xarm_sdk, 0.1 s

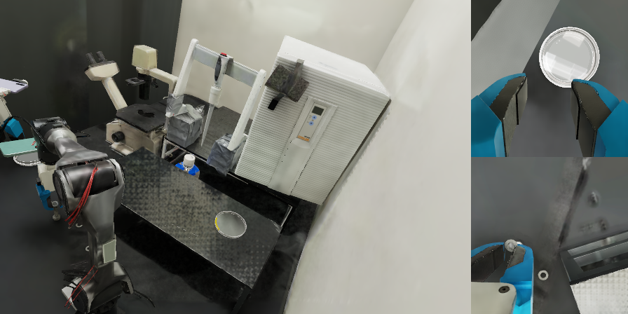R 157 59 69, 12 22 -97, 91 -42 1, 16. L 250 382 97, 27 13 -95, 39 -92 -1, 44. Camera -242 -525 782, 82 19 -54, 38 -88 27
right.set_servo_cartesian([156.7, 58.5, 68.5, 179.3, -14.4, 65.4])
right.set_gripper_position(86)
left.set_servo_cartesian([250.1, 382.5, 96.9, -179.3, -17.5, 22.5])
left.set_gripper_position(241)

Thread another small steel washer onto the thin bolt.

right.set_servo_cartesian([150.5, 50.4, 62.8, 180.0, -8.9, 65.4])
right.set_gripper_position(6)
left.set_servo_cartesian([250.1, 382.6, 97.0, -179.3, -17.6, 22.5])
left.set_gripper_position(238)
